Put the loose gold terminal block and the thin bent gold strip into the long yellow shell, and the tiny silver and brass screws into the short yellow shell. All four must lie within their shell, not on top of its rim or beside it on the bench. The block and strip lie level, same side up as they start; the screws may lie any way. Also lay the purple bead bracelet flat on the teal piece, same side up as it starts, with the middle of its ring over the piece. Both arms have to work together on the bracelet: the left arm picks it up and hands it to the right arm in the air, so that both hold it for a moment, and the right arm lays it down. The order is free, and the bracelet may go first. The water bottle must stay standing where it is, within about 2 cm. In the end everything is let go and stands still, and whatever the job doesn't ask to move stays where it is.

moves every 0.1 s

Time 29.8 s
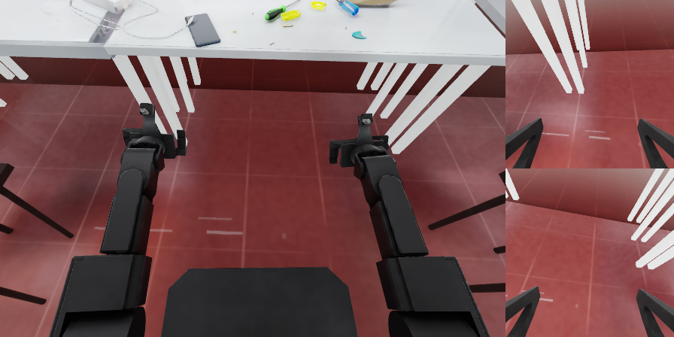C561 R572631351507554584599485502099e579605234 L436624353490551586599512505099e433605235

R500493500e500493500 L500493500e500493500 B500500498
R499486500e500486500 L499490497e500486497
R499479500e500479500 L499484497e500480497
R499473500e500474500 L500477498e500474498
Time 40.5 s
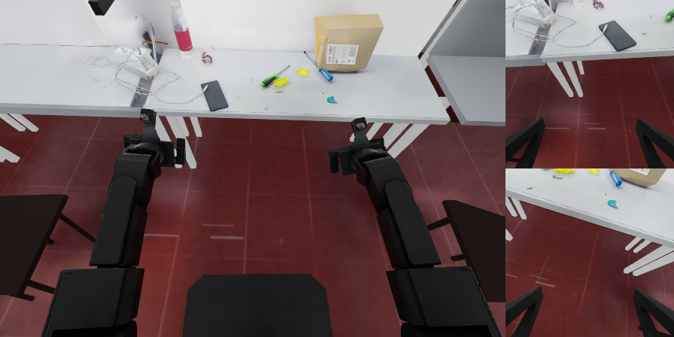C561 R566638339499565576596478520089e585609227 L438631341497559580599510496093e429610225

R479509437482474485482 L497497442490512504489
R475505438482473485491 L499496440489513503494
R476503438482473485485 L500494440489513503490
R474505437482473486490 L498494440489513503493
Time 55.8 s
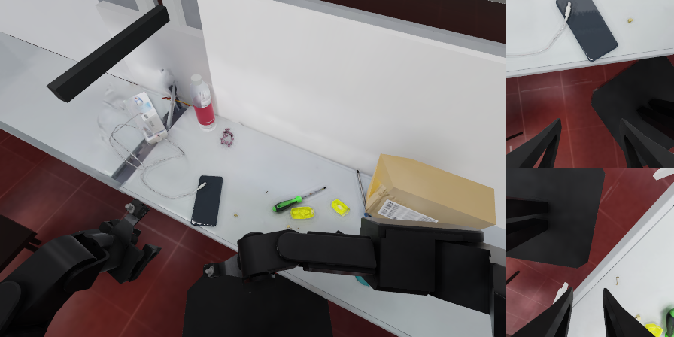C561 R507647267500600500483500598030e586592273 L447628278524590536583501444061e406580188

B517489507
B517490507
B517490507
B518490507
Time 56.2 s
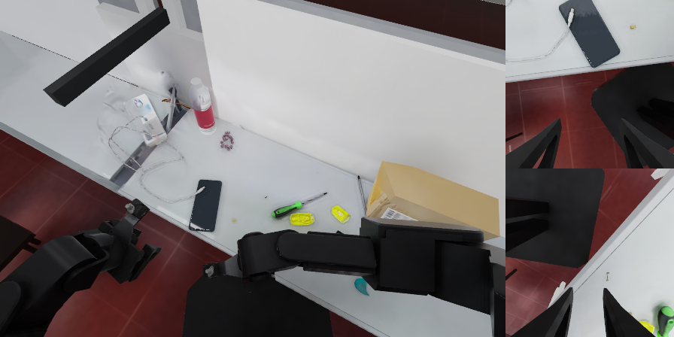C560 R505648262500600500482500598030e584592269 L445629273523590536583501444061e405580183

B518490507
B518489507
B518489507
B517489507
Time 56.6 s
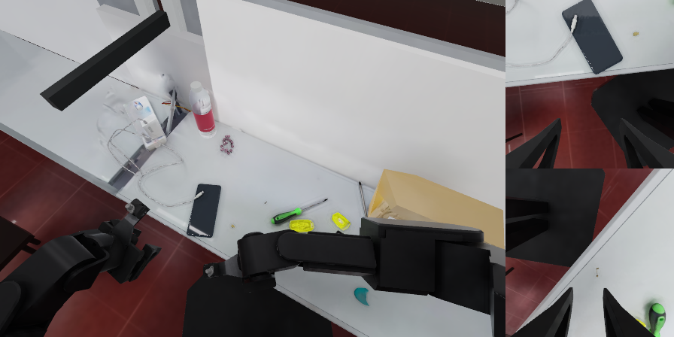C561 R501649266500600500483500598030e580594272 L441630277524590536583501444061e400582187

B517489507
B517490507
B513492505
B509495503
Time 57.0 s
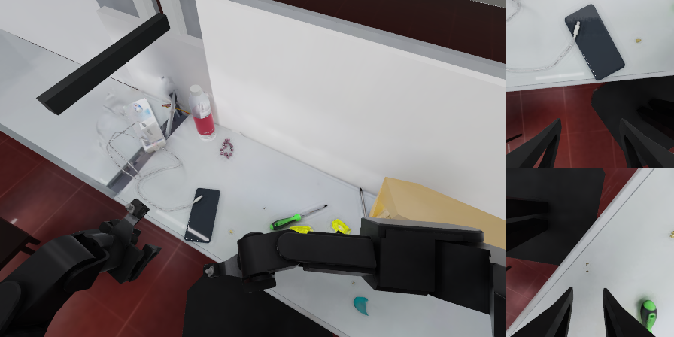C561 R506650264500600500483500599030e585594269 L446631275524590535582501443061e405582186

B504497502
hold
hold
hold
R501507498501501501500
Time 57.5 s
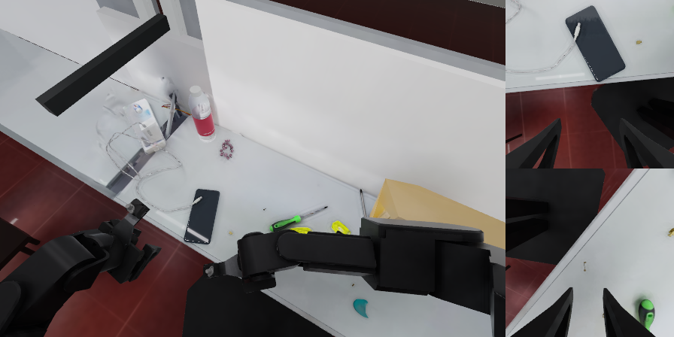C561 R506650264499600500483500599030e585594269 L446631275524590535582501443061e405582186

R503515496
R504520496
R506524493e498498504
R506519494e497496507
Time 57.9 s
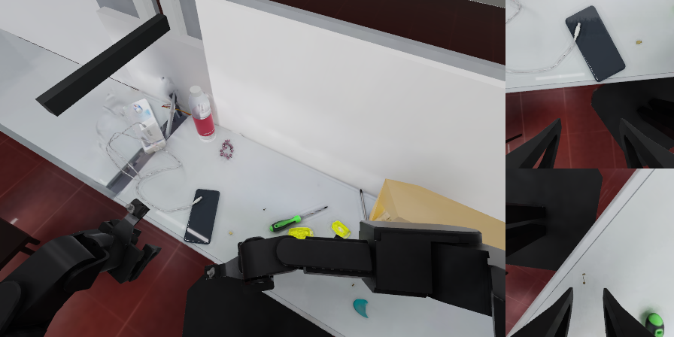C561 R505656262498600500484499599030e584595269 L446631275524590535582501443061e405582186

R506512498
R502504506
R502503504
R501501502
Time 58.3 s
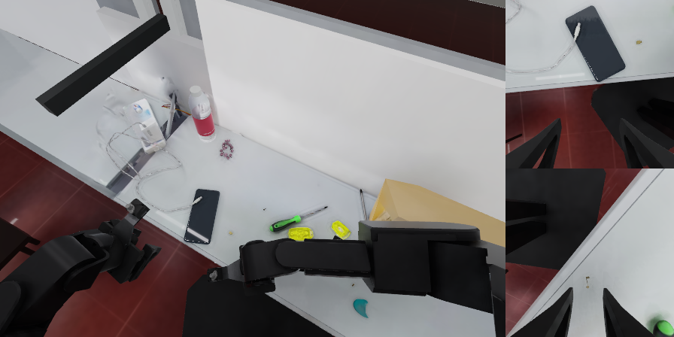C561 R506658262499600500484500599030e584594270 L446631275524590535582501443061e405582186

Re498495508
Re498495508
R501499503
hold
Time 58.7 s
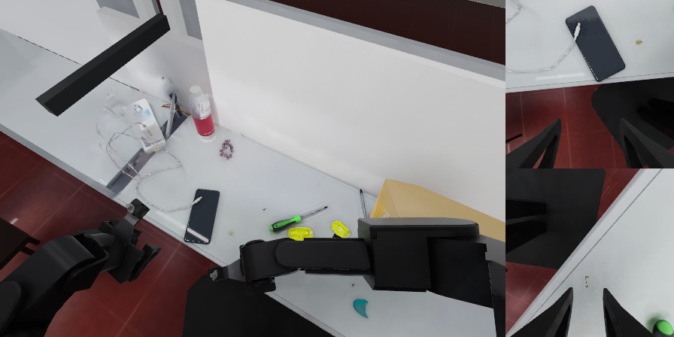C561 R506659263499600501484499599030e584593271 L446631275524590535582501443061e405582186

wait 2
R500503500
R501506500499501499500
R502508499
R500506499
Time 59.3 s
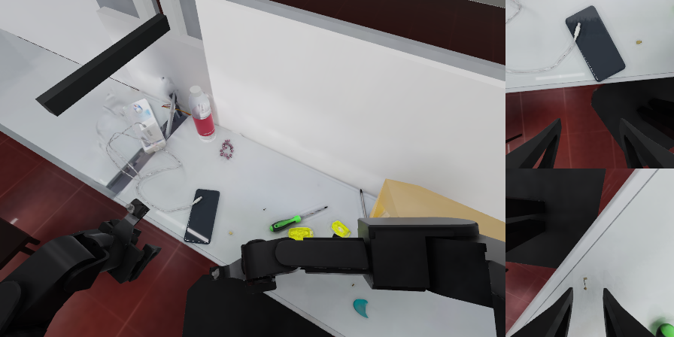C561 R507661263501600500485500599030e584593271 L446631275524590535582501443061e405582186

R498503497e496496506
R497501496e496496506
R497499499
R496497501
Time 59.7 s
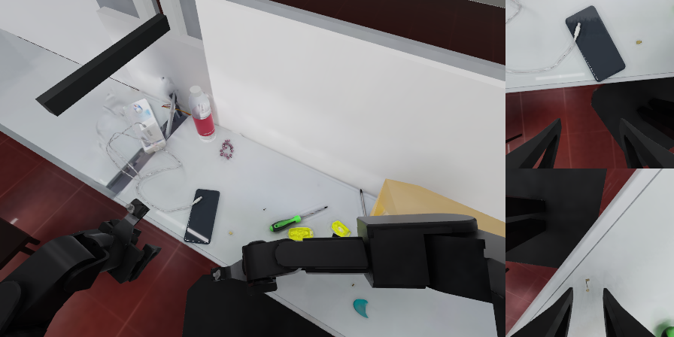C561 R508662263501600500485500599030e583593273 L446631275524590535582501443061e405582186

R496498500
R497498500
R498498500
hold
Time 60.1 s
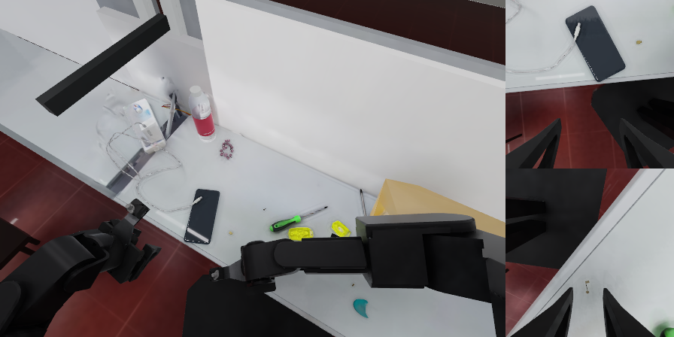C561 R507662263501600500485500599030e583593273 L446631275524590535582501443061e405582186

hold
R499502499
R499505499
R500508499500499500500
R502508499
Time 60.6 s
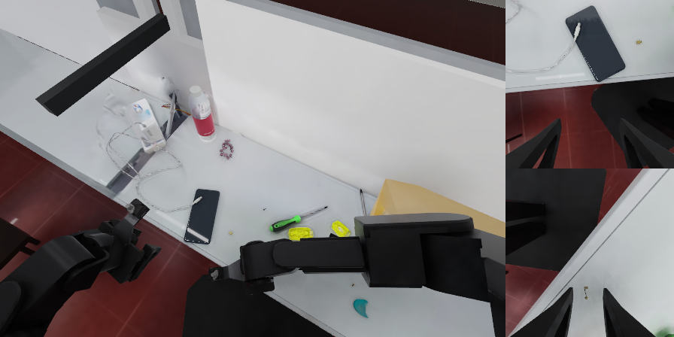C561 R506663263499600499485500599030e582593273 L446631275524590535582501443061e405582186

R502508499e496497505
R501508498e495497506
R500500500500500500500
R500500500500500500500
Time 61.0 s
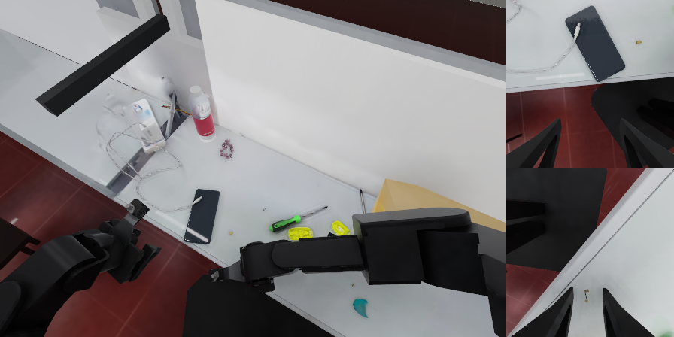C561 R506664263499600500484500599030e581592275 L446631275524590535582501443061e405582186

R500499500
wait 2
R500501500
R500503500
R501503500
R501503500
R501502500
R501501500500500500495
R501500500500500500495
R501500499500500499492
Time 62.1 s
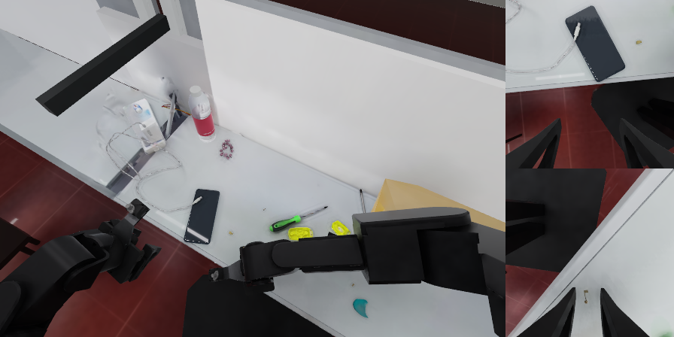C561 R506664263499600500484500599024e581592275 L446631275524590535582501443061e405582186

R501500499500500499492
R501500499500500500492
R501500499500500500492
R501500499500500500494
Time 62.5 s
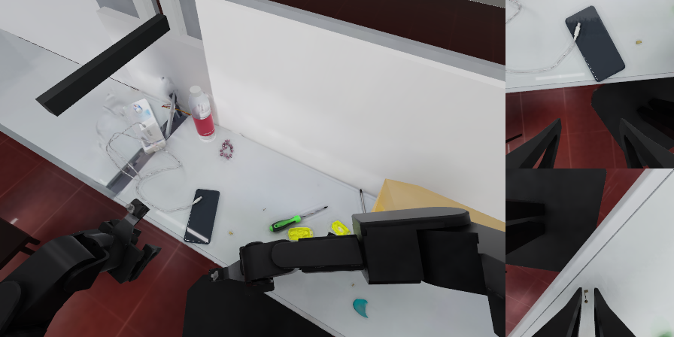C561 R506664263499600500484500599011e581592275 L446631275524590535582501443061e405582186

R501500499500500500495
R501500499500500500495
R501500499500500500495
hold
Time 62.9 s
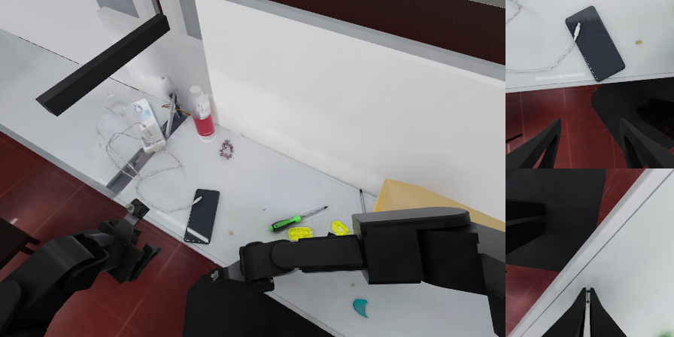C561 R506664263499600500484500599004e581592275 L446631275524590535582501443061e405582186

hold
hold
R501500499500500500506
R500502499
R500502499
R501502500
R500500500
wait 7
R500490500
R500480500
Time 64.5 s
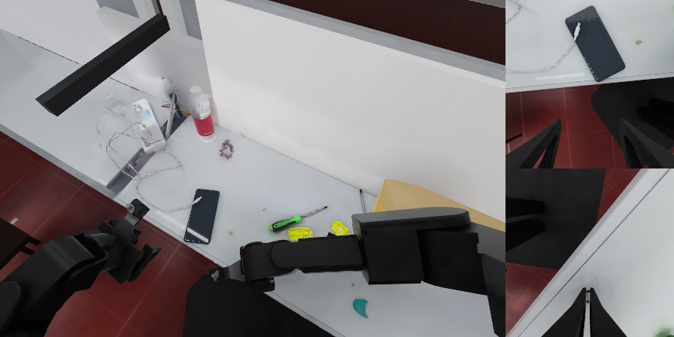C561 R507663263501600501484499599004e582591275 L446631275524590535582501443061e405582186

R506465506499501502500
R513454514499503503500
R532467535502507502500
R541483546502510502500e543466516
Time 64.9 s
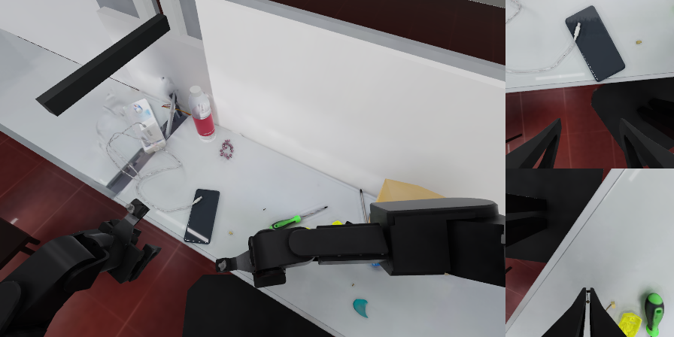C561 R514652267499600498489501599004e590586278 L446631275524590535582501443061e405582186

R550494547501511500500e544464513
R552495550502510499500
R542503537500509499500
R535511533501509499500
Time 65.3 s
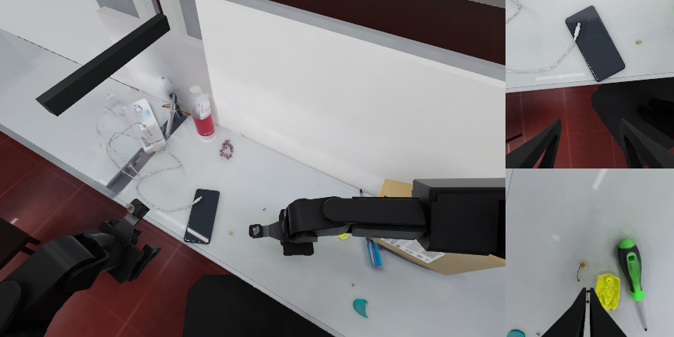C561 R529653281499600499500501600004e603576281 L446631275524590535582501443061e405582186

R521515523501506499500
R513516515501504498500
R505511509
R503508504
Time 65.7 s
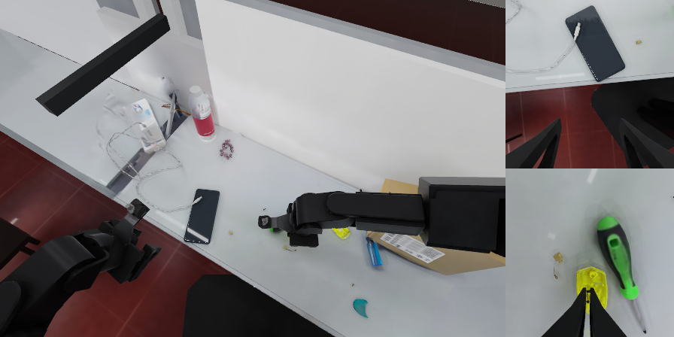C561 R535658286501600500505500600004e605575280 L446631275524590535582501443061e405582186

R499504502
R498502502
R497501502
R496500501
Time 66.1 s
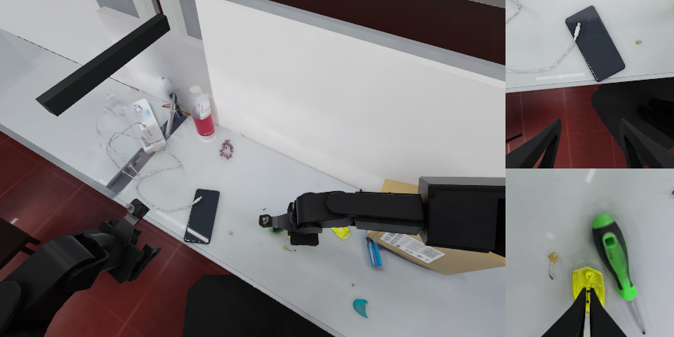C561 R535659287501600500505500600004e604575280 L446631275524590535582501443061e405582186

R496500502
R497499502
R497499501
R498500500
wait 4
R498502498
R496504498
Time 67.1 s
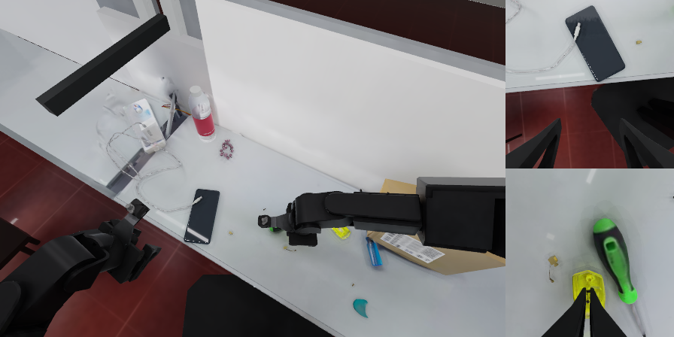C561 R534660287500600500505500600004e604576280 L446631275524590535582501443061e405582186

R496504498
R498505499
R500507500
R501507500
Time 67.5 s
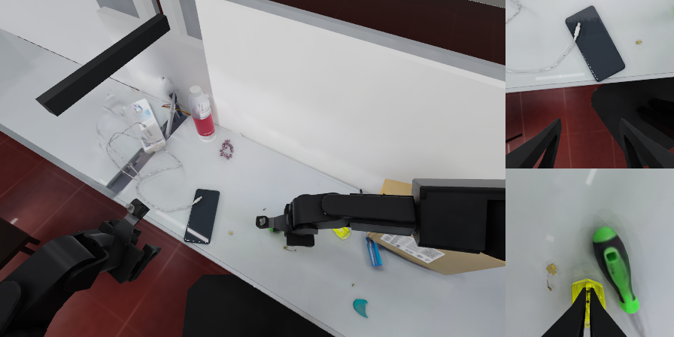C561 R533661287500600500505500600004e602577280 L446631275524590535582501443061e405582186

R500504500
hold
hold
hold
hold
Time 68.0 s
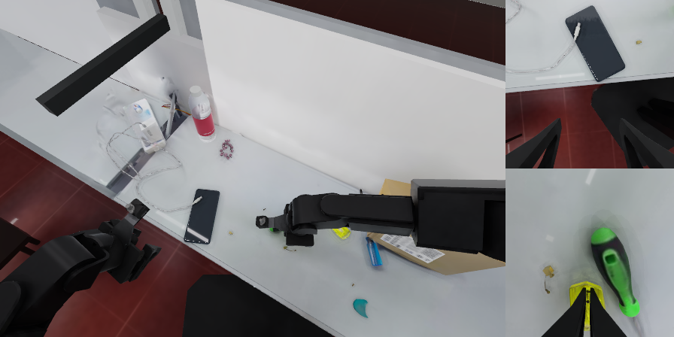C561 R533662287500600500505500600004e602577280 L446631275524590535582501443061e405582186

R500499499499499500514
R500499499499499500508
hold
hold
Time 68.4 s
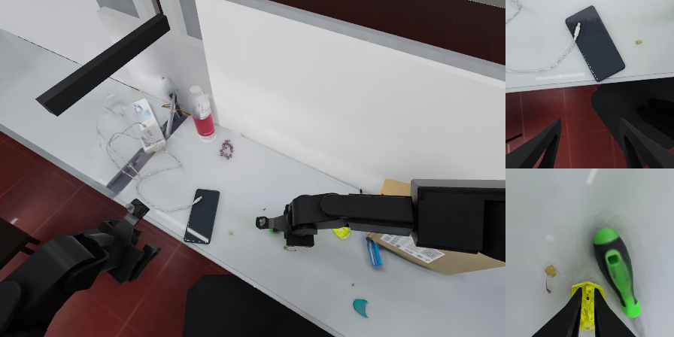C561 R533662287500600500504500600012e602577280 L446631275524590535582501443061e405582186

hold
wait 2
R500489503
R501480505
R485468503501504501500
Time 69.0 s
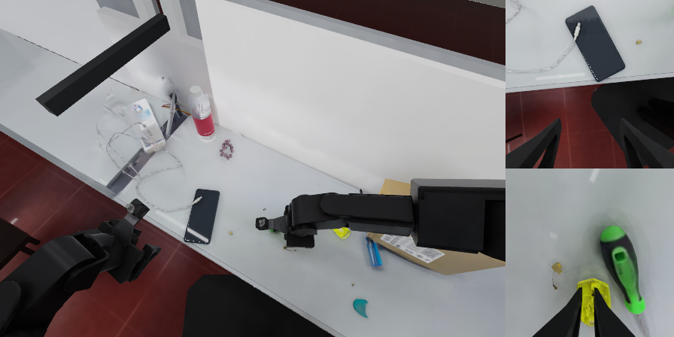C561 R533660286503600498506502600012e601577281 L446631275524590535582501443061e405582186

R468458503502508502500
R445469503502512504509
R426483501501513505509
R422493500500515504512
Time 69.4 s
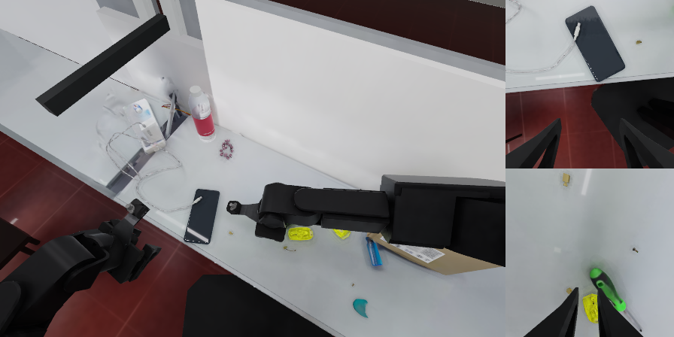C561 R512650288500600501524499597021e589582283 L446631275524590535582501443061e405582186

R432502498499517501508
R445509501499516499509e442512504
R451513502499514499505e446506504
R475520503500506498500
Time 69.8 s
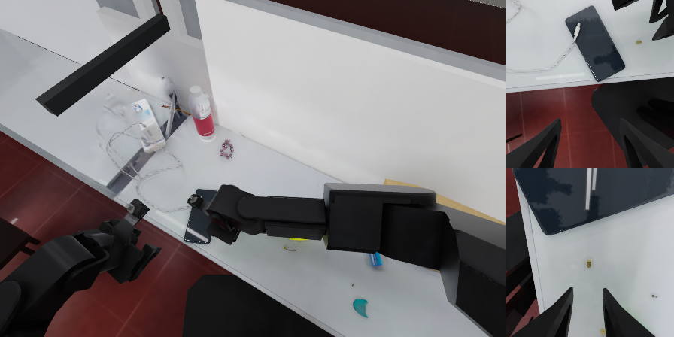C561 R488652288498600499544501590030e567588283 L446631275524590535582501443061e405582186

R494524503
R508521502
R509517498e499497503
R506510495e499495505
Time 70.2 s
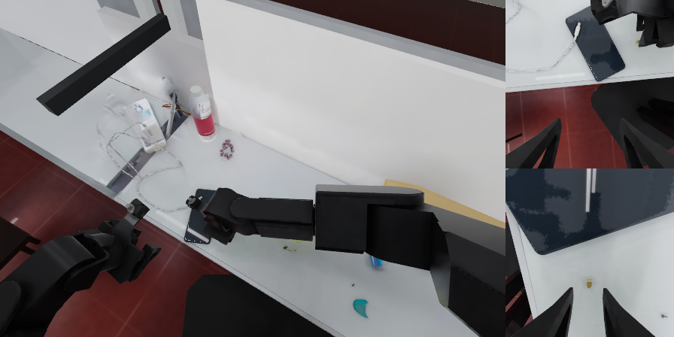C561 R488659288499600499545502589030e563588283 L446631275524590535582501443061e405582186

R506505500
R503500506
R503499506
R503499504
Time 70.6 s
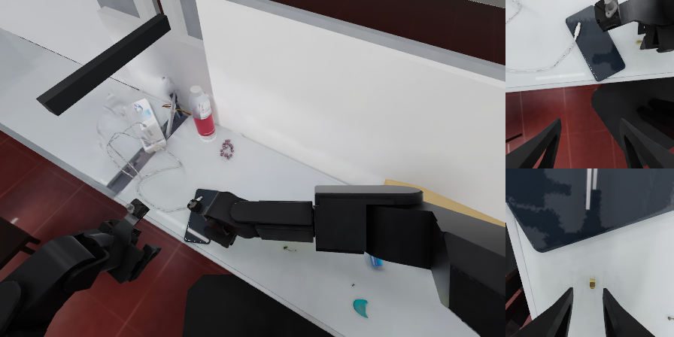C561 R488660287499600498545502590030e563588283 L446631275524590535582501443061e405582186

R502499504
R502499504
R502499503
R502499502
hold
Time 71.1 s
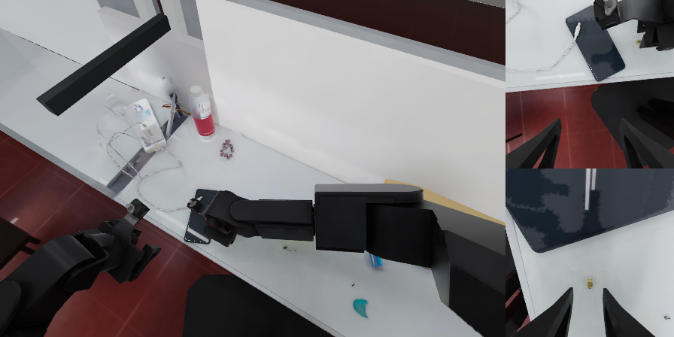C561 R488659288500600499544501590030e563588284 L446631275524590535582501443061e405582186

hold
R501503501
R501506500
R503508500
R502508499
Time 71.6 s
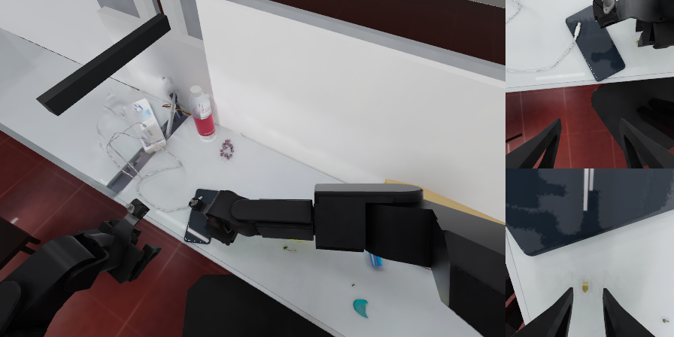C561 R489661289499600500545500589030e563588284 L446631275524590535582501443061e405582186

R502509498500500499500e496498502
R501510496e495498502
R500505499
R497499501
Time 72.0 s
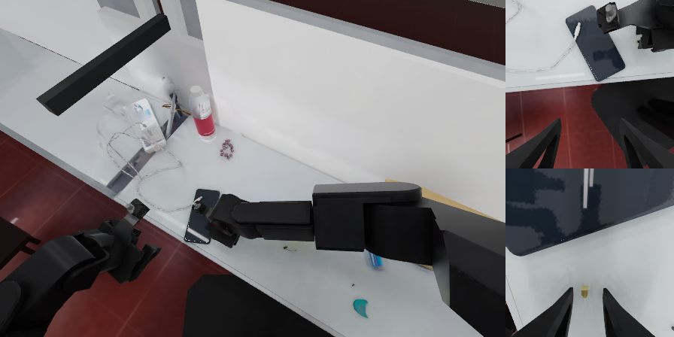C561 R490664288501600500545500589030e562587284 L446631275524590535582501443061e405582186

R496498501
R495498500
R496498499
R496498499
